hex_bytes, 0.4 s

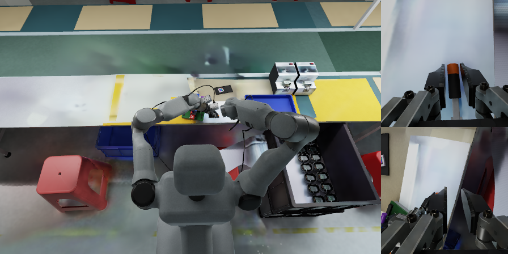R 252 1085 674, 14 90 41, 26 37 -89, 20. L 189 1246 758, 60 79 11, 19 0 -98, 17. Camera 1257, 0 88 47, 100 0 0

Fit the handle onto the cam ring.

800800800800800800CE38708097557FE7FC7FFFFF
